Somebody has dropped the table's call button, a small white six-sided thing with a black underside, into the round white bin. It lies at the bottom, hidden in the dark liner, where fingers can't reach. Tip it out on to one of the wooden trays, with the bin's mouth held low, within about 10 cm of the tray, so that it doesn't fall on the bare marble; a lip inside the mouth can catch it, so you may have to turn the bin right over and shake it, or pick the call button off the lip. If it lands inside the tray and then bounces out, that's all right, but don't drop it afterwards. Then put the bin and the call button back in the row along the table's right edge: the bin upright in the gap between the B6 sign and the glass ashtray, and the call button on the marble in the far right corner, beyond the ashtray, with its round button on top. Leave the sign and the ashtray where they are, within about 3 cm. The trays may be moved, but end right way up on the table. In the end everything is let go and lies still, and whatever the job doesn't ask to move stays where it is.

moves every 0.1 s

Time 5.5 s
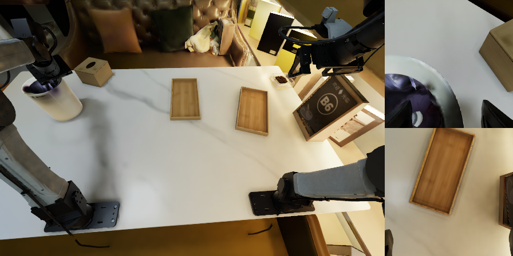C555 R581565345491589545599506509098 L364600388449571548568499573061

L491514517501503500500
L492513515501503500500
L492513514501503500500
L494513510500503500500
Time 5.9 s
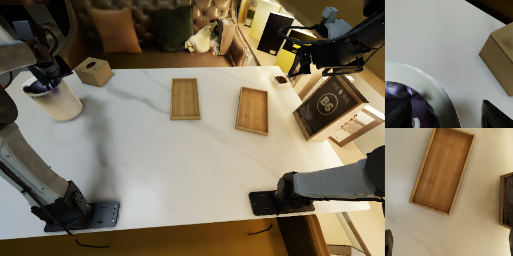C555 R581565345491589545599506509098 L363602390449571549568499573061

L497514506499502500500
L499514504498502499500
L499515504498502499500
L498515504498502499500
L499515504498502499500
L499515504497502499500
L498515504498502499500
L499515504498502499500
L499515504497502499500
L499515504497502499500
L499515504498502499500
L499515504498502499500
L498515504497502499500
L498515504497502499500
L499515504498502499500
L499515504498502499460
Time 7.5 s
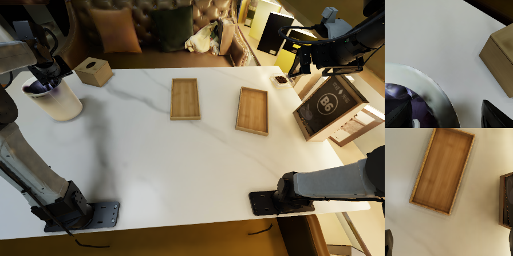C555 R581565345491589545599506509098 L363602390449570549568499573052

L499515504498502499460
L499515504497502499460
L499516503497502499477
L500515503497502499480
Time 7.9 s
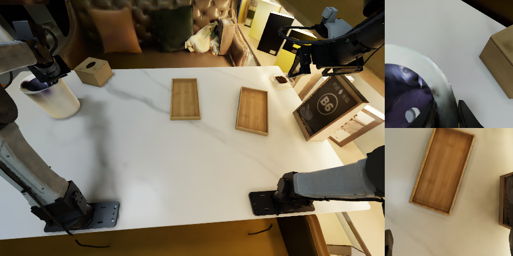C555 R581565345491589545599506509098 L362601390448570549568499573021

L500515503497502499480
L500513503497502499480
L500512503497502498490
L500510503497502498490
L500508503497502499490
L500508503497502499490
L500508503497502499490
L500508503497502499490
L499508503497502499490
L500508503497502499490
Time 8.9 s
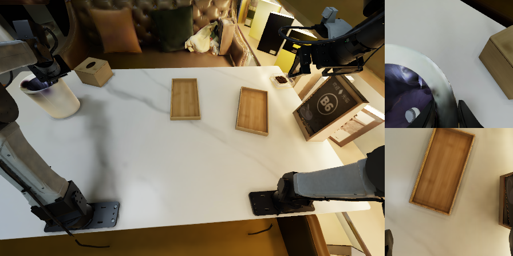C555 R581565345491589545599506509098 L362601391448570549568499573021

L500508501498502499490
L500508500498501498490
L500508499498501499490
L500508499498501499490
L500508499498501498490
L500508499498501499490
L501508500498501499490
L500508499498501498490
L496485501501501502490
L492462503505500506490
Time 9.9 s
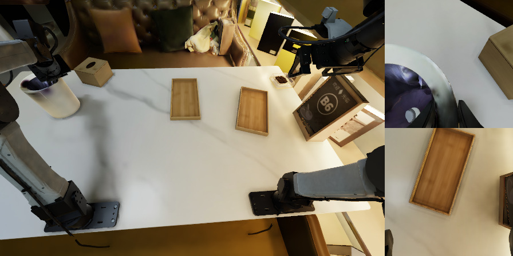C555 R581565345491589545599506509098 L362601391449571549569499573021

L491441500507498508490
L489421498511496511490
L490430496510496510490
L494431491509496509490
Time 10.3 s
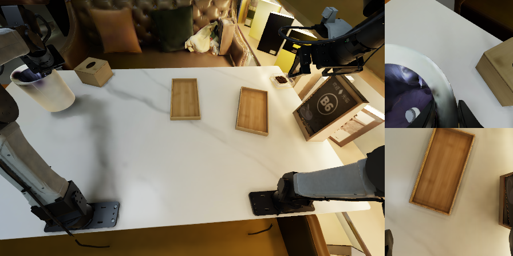C555 R581565345491589545599506509098 L361592392447568550568499573021

L499430488508498508490
L512434485507502507490
L523438483507507506490
L533447479506511505490
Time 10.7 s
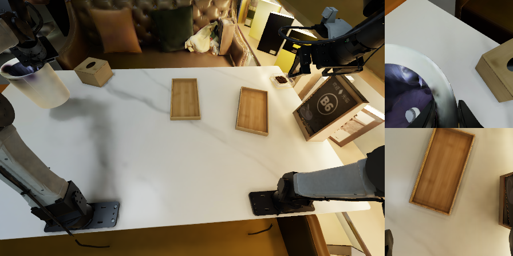C555 R581565345491589545599506509098 L364582388446567552569500572021

L544459481504516504490
L546474482502517502490
L546482483501518502490
L545484482501518502490
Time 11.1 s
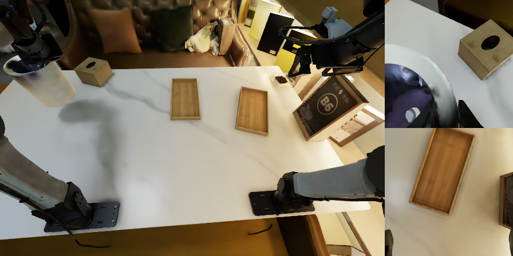C555 R581565345491589545599506509098 L377579383456569558579501561021

L546482481502519503490
L547478481504519503490
L547476481505520503490
L545478481505520503490
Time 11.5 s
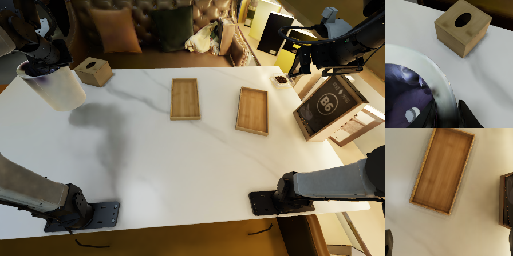C555 R581565345491589545599506509098 L392579377467571563589502545021

L545481481505520503490
L546483480505520503490
L543484481505520503490
L543483480505520502490
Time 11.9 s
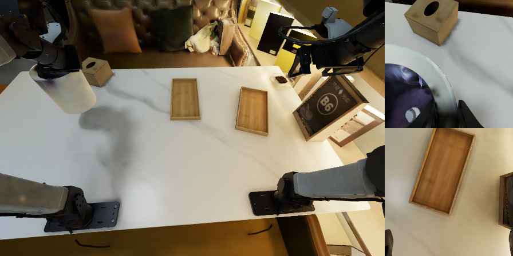C555 R581565345491589545599506509098 L406579371479572567596502528021

L543483480505521502490
L541485481505520502490
L542486480505521502490
L543487478505521502490
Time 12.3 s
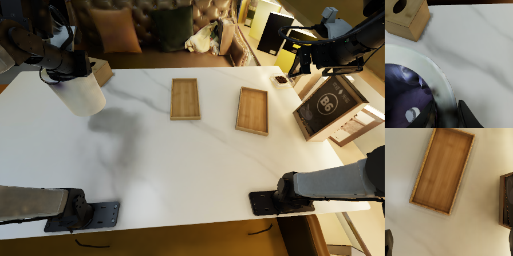C555 R581565345491589545599506509098 L419579365491572568599503510021

L539487480506520501490
L540487479506521501490
L541487478506522501490
L537488481506520501490
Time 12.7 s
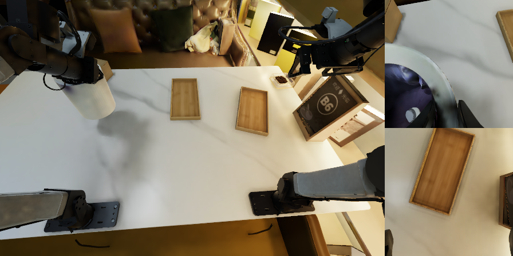C555 R581565345491589545599506509098 L431579358504573568600503491021

L539488479506521500490
L540489478506522500490
L535489480506519500490
L537489478507521499490
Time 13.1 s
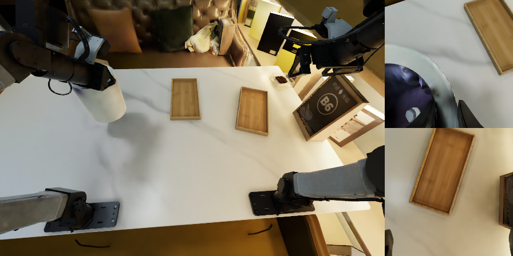C555 R581565345491589545599506509098 L442579352517573566596503473021

L538489477507522499490
L533489480507520499490
L536488479507522498490
L538489478507523498490
